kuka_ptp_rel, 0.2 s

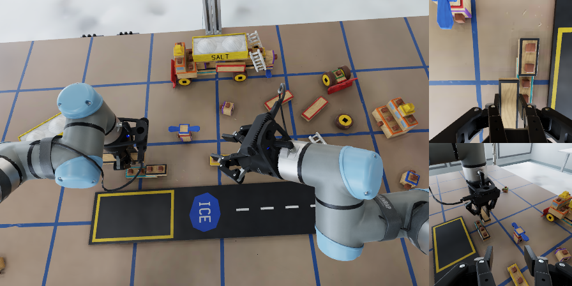R joints 95 -88 138 -182 -48 -38, 440 -17 216, 41 71 -57, 87 -50 0, 51. L joints -89 -103 -120 -46 90 91, 491 253 56, 0 0 -100, -100 1 0, 32. Camera 197 -27 807, 40 4 -92, -3 -100 -6

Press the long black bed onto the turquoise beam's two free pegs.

R: GRIP(50.5)
L: PTP_REL {A1 0.00, A2 0.45, A3 -0.75, A4 0.30, A5 0.00, A6 0.00}
L: GRIP(0.4)
